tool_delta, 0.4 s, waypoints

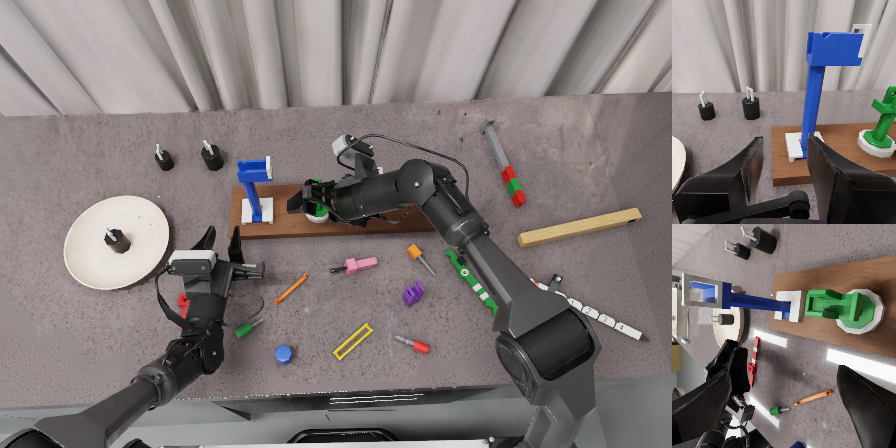R -39 709 385, -72 67 17, 69 71 15, 90. L -197 752 358, 4 21 98, 100 -1 -4, 37. Camera 852, 0 89 45, 100 0 0

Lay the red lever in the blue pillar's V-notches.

R500500500500500500501 L481481459486465504501
